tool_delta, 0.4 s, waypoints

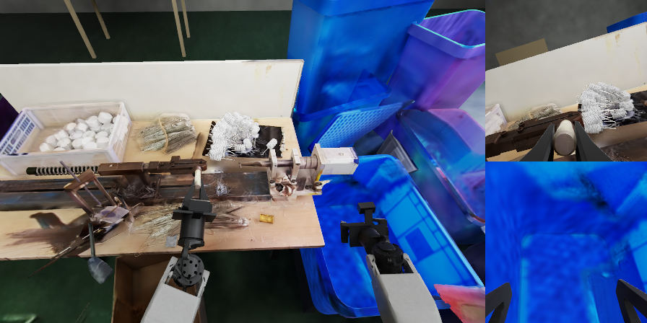R 383 745 352, 10 62 77, 99 -16 1, 89. L -118 528 359, 1 -18 98, 96 29 5, 18. Base. Camera 730, 0 77 64, 100 0 0

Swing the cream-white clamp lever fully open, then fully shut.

R500500500500500500500 L498515500494499532495 B500500500
